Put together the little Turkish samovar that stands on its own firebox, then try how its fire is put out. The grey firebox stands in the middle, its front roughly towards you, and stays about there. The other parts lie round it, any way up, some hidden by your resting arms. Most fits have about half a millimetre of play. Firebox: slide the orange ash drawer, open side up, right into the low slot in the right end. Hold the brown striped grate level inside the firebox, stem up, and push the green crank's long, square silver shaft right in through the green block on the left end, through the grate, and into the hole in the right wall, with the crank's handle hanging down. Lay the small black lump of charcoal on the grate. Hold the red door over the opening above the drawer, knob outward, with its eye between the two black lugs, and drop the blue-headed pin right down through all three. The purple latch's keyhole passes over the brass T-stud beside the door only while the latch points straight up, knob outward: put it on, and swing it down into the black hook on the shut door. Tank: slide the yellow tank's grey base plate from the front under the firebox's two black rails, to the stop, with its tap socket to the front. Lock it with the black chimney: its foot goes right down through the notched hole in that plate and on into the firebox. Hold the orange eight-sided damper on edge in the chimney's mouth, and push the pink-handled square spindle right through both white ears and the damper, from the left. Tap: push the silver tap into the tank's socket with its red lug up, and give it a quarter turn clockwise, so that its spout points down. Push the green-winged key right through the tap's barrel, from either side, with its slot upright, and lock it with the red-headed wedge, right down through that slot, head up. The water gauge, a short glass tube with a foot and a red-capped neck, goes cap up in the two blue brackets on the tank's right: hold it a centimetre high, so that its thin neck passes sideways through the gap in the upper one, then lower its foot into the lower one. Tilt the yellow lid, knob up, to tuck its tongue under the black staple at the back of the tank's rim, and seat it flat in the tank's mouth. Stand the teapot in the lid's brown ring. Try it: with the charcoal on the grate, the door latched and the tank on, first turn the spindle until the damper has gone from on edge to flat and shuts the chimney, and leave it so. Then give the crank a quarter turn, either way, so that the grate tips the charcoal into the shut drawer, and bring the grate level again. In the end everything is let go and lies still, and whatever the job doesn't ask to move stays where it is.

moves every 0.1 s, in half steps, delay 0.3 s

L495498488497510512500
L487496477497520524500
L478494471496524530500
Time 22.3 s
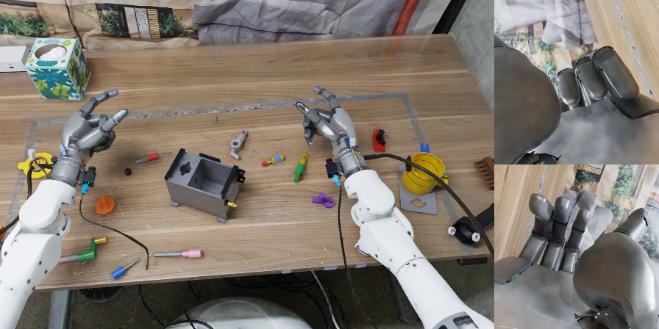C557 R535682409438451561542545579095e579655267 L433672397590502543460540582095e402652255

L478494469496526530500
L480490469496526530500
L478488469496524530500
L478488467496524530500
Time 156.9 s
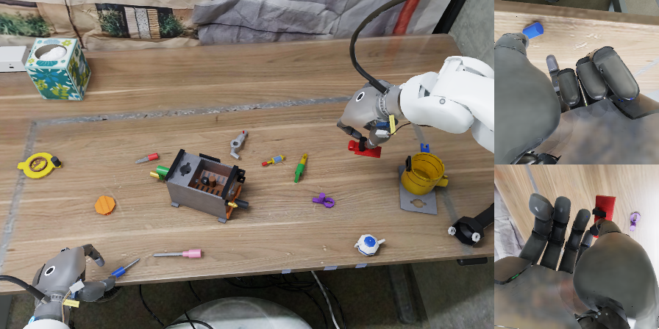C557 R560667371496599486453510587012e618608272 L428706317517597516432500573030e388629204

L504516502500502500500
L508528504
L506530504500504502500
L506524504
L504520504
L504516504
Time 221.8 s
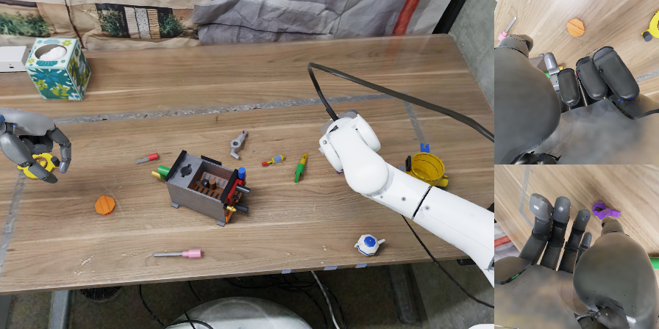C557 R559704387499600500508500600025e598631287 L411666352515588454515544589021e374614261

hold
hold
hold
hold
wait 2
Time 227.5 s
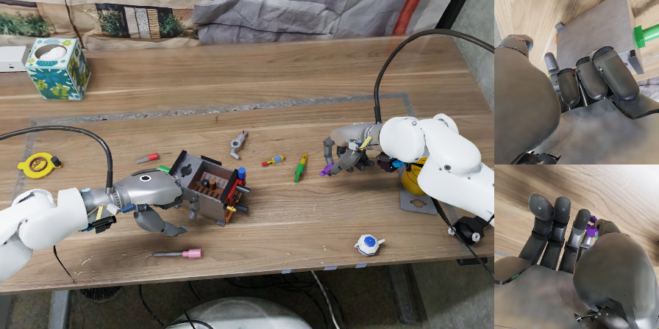C557 R548696372438577487509523597010e613621272 L474693336533594493550489586021e386639247

R485498483497508520493 L547514461505506488500
R481498477495508524493e502514468 L559518450505508486500
R491502485497506514493e497516478 L536516464501506492500
R489502487497508514493 L536514464501506490500
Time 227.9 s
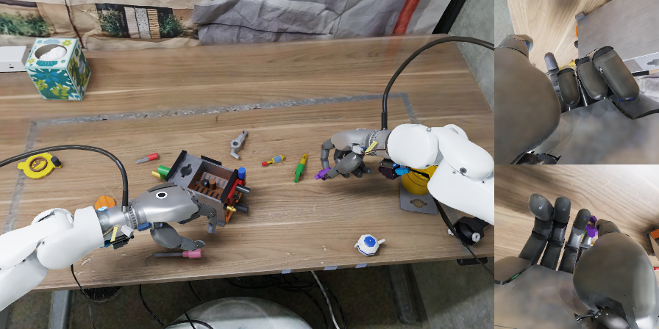C557 R544695369427568488509527596010e614621268 L483695329540592495553481583021e389643244

R481498481495510520493 L545514459505506488500
R478498475495510522493 L558518444503508486500
R487502485497506514493 L534514462501506490500
R487502483497508514493e496518476 L532512464501506490500
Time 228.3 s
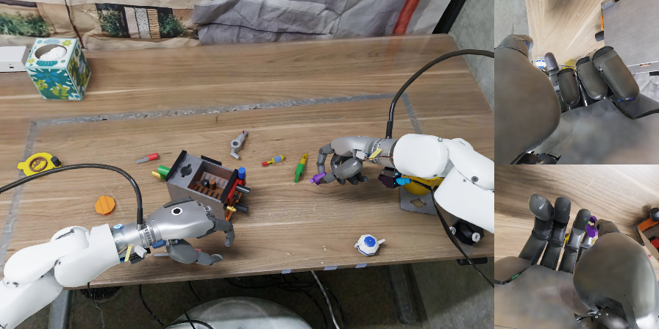C557 R542695366420560490510530595010e615622264 L490697323545589497554476580021e392646242

R479498483495512518493e496522470 L541514456503506488500
R474500474493514522493 L556516441503508484500
R485502483497508514493 L535514458501506490500
R487502483497510514493 L533512460499504490500
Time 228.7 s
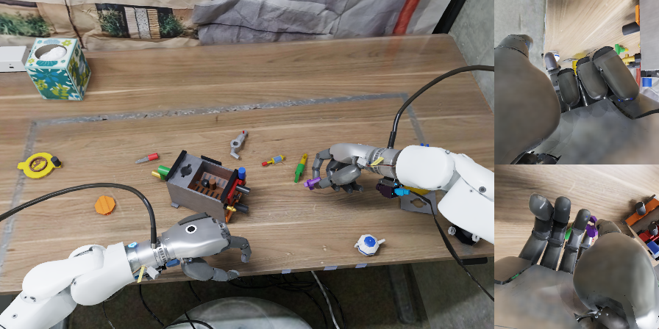C557 R538694362413549493512534593010e615624260 L499699316552585497556469577021e396649240

R479498483495514518493 L539512454503506488500
R474500474493514520493 L552516437501508484500
R483502483495508512493 L533512460499504490500
R479502479493514516493 L511508483
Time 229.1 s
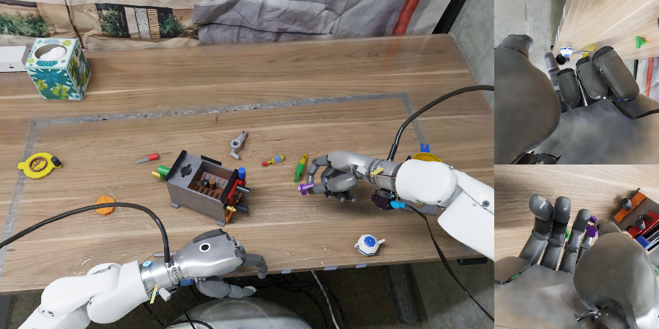C557 R534693358407537499515539591010e614627254 L508701307560580497556461573021e400652238

R470498474488522525493 L498504496
R458502463486526529493 L498502496
R460504465486526527493 L498504496
R460502465484526525493
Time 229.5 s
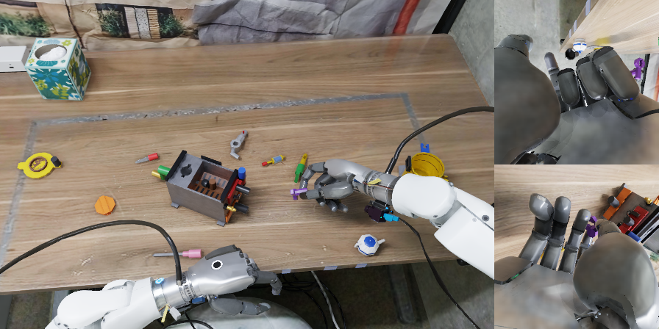C557 R528692354403524507518546587010e613630248 L512702302563577496556458572021e403654236

R462502468482528525493
R462500472483528523493
R462500474481528523493
R453498477485522517493
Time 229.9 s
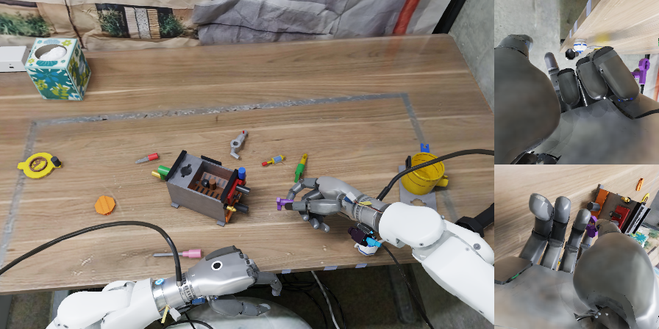C557 R521692348403509524524558577010e608637238 L512702301563577496555459572021e403654236

R451498481489516509493
R453498483492510507493
R465498488496506506493
R474496500
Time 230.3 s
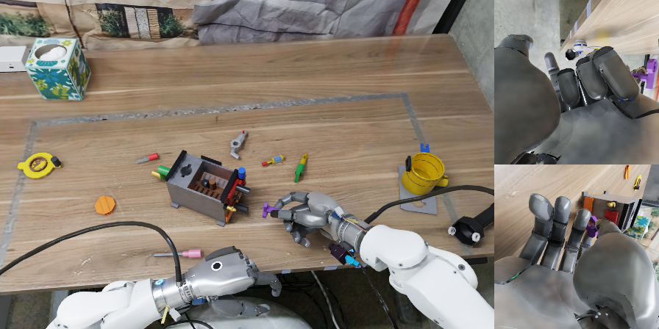C557 R513693344408502539529569566010e601643231 L512702301563577496556459572021e403654236

R476498506
R477498509
R481498509
R483500509
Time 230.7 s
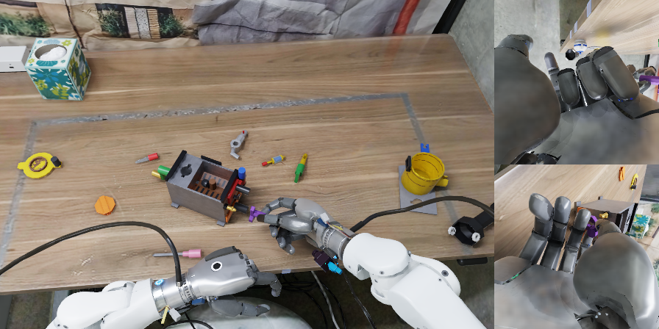C557 R507692343409500541529571564010e598646231 L512702301563577496556459572021e403654236

R485500509
R486502507
R488502507
R494502506
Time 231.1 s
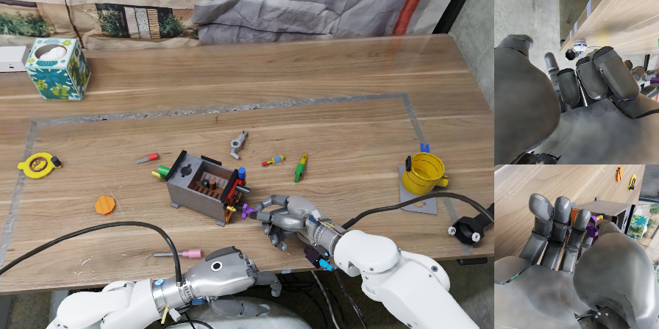C557 R504692344409500541529571565010e596648233 L512702301563577496556459572021e403654236

R498502504
R502504502
R502504502
R502504502
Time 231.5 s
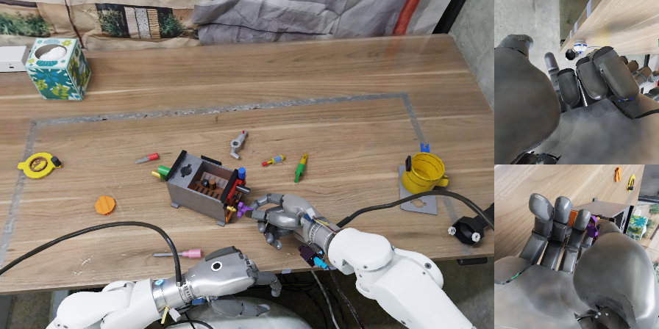C557 R502692344409500541529571565010e595649234 L512702301563577496556459572021e403654236

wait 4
R500500500496506500493
R500498498492512499493
R494492498494508500493
R496492500
